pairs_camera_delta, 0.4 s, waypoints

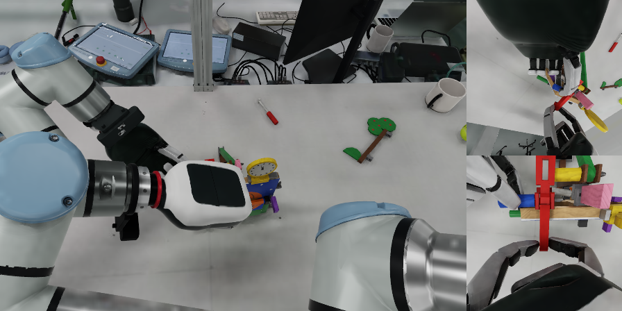R -35 98 628, -3 46 89, 98 -16 11, 13, tips 23 113 200, 29 139 202, 11 102 144, -14 105 142, -31 108 141. L -77 54 653, 84 49 -25, -4 52 86, 14, tips -28 104 207, -30 133 209, -15 98 148, 10 103 143, 26 109 141. Camera 804, 4 -52 -85

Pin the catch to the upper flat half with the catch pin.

R: position x=+0 y=+0 z=+0 rotation rx=+0.1 ry=-0.1 rz=+0.0 grip=+2 thumb thumb_x=+0 thumb_y=-1 thumb_z=+0 index index_x=+0 index_y=-1 index_z=+0 | L: rotation rx=+0.0 ry=-0.1 rz=+0.0 grip=+2 thumb thumb_x=+0 thumb_y=+0 thumb_z=+0 index index_x=+0 index_y=+0 index_z=+0 middle middle_x=+0 middle_y=+0 middle_z=+0 ring ring_x=+0 ring_y=+0 ring_z=+0 little little_x=+0 little_y=+0 little_z=+0
